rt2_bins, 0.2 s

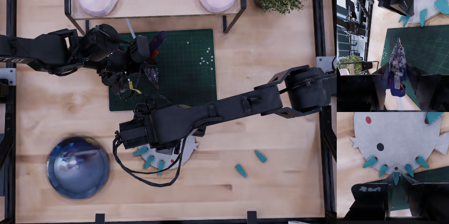R -78 -10 35, 14 -2 -99, 22 98 1, 14. L 48 47 75, -4 -75 -66, -27 64 -72, 33. Camera -115 -5 844, 6 0 -100, -2 -100 0

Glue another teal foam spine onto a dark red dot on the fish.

0 128 129 122 128 128 128 226 128 128 128 128 128 128 255
